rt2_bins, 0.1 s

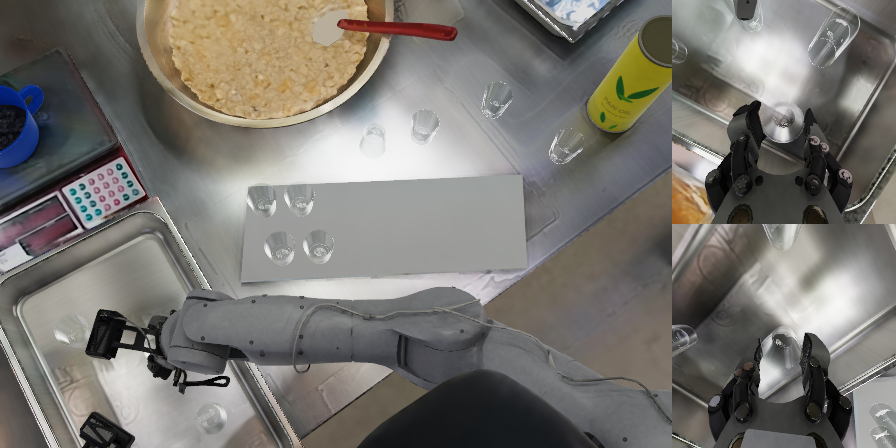R 474 223 64, 27 40 -88, 76 -65 -6, 54. L 345 333 76, 31 -49 -81, -87 -49 -3, 53. Camera 194 53 1194, 27 -16 -95, -51 -86 0

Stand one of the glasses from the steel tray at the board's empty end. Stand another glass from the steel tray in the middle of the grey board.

0 128 127 142 128 128 128 228 128 127 142 128 128 128 229
